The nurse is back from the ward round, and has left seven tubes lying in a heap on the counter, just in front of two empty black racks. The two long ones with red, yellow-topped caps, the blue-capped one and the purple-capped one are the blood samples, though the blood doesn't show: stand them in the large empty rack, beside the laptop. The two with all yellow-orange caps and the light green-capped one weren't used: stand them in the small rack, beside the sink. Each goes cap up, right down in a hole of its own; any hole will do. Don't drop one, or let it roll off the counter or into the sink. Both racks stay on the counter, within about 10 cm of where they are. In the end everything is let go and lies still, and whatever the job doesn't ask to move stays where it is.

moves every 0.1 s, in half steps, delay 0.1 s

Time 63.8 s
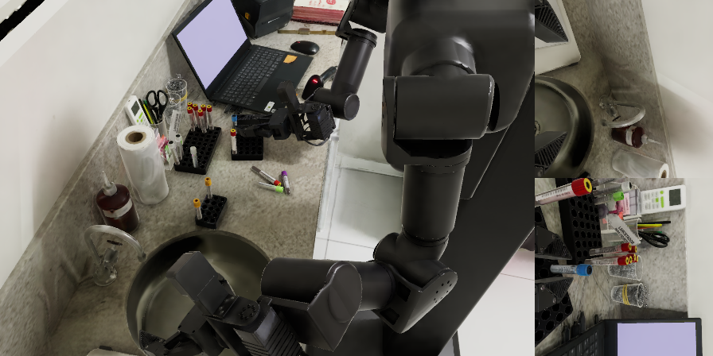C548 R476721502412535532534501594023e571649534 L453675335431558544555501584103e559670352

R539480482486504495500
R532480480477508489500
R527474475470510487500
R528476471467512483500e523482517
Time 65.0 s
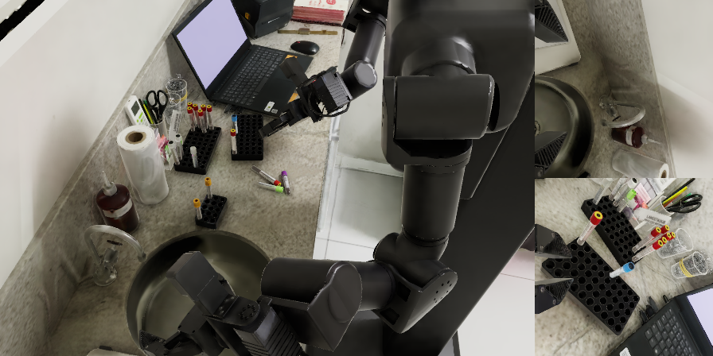C548 R495715485438576519562533571027e576643540 L453675335431558544555501584103e559670352

R519494467471518480500
R516494465471518480500
R513494468473520480500
R512494466473518480500
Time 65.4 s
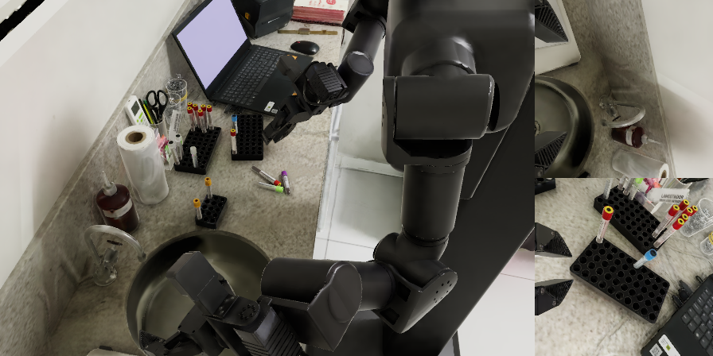C548 R500715479453588509576534555028e577645538 L453675335431558544555501584103e559670352

R511494469475518479500
R510496471475520479500
R509496469475518479500
R510496473476518479500
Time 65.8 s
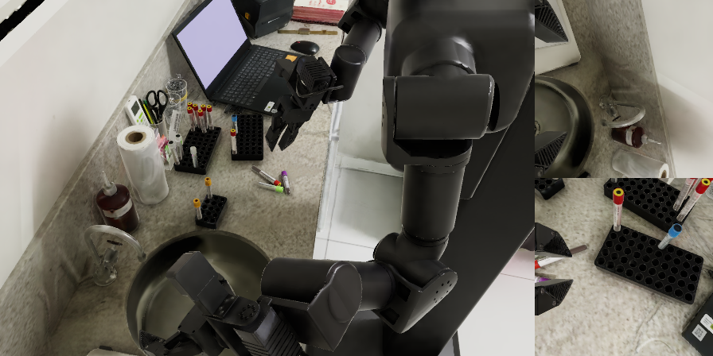C548 R503716473468595499587530540028e575647537 L453675335431558544555501584103e559670352

R510498475478518476500
R510500475477518475500
R509502479479518474500
R508502484481516474500
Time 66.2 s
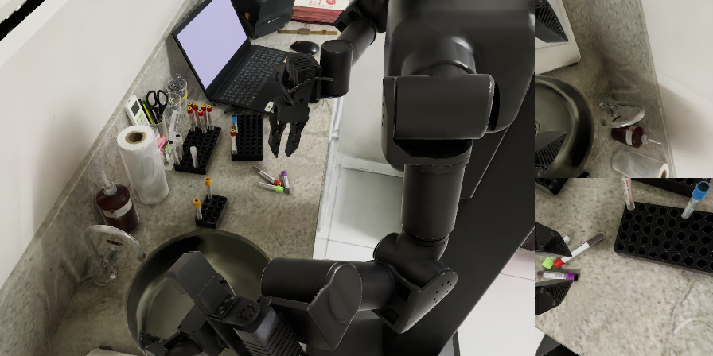C548 R507717466485598485595518525028e573649535 L453675335431558544555501584103e559670352

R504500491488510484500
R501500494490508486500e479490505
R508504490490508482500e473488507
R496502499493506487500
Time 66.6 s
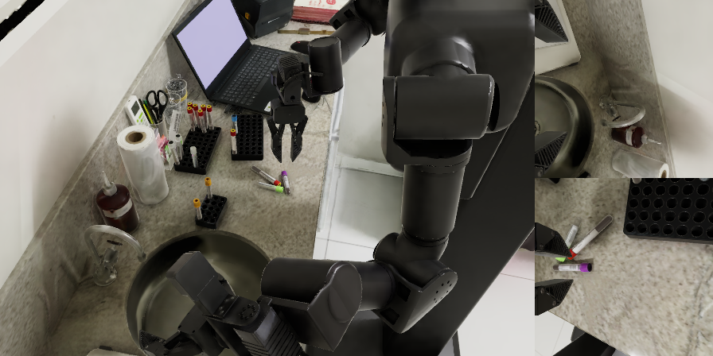C548 R511717462500597474599505516028e571649534 L453675335431558544555501584103e559670352

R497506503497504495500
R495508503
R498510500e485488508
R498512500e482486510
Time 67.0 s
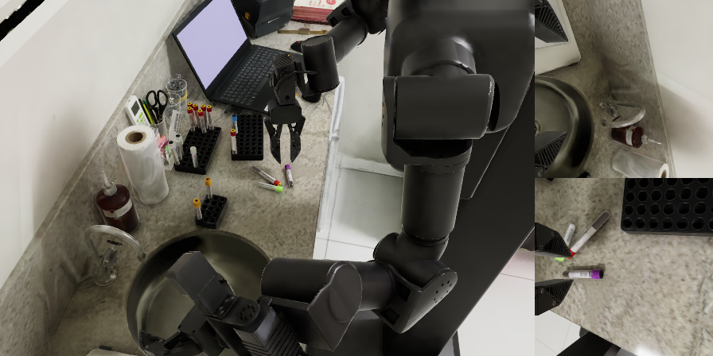C548 R511719462504596471599499513028e568648534 L453675335431558544555501584103e559670352

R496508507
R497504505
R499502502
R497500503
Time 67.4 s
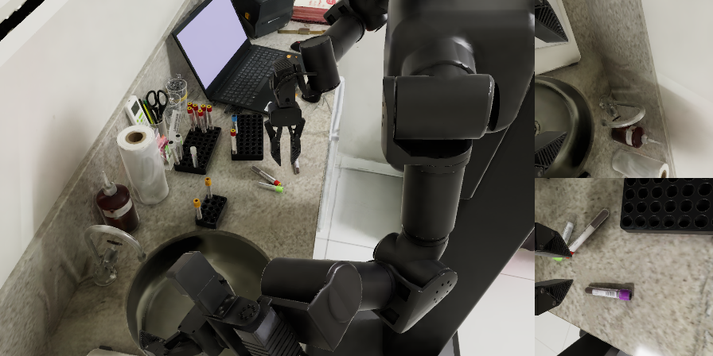C548 R510720462504596471599499513028e567647535 L453675335431558544555501584103e559670352

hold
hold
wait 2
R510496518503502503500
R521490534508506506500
